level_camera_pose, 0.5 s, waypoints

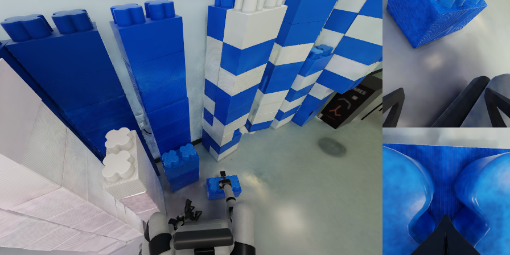R 259 1364 518, 8 95 32, 99 -12 11, 0. L 9 1360 314, 76 50 42, 65 -57 -50, 90. Camera 1546, -2 75 67, 100 3 0
R565841380508595532599488511000 L502840329576550542565443450090

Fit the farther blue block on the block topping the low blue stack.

R565841380508594532599488510019 L502840329576550542565444450089
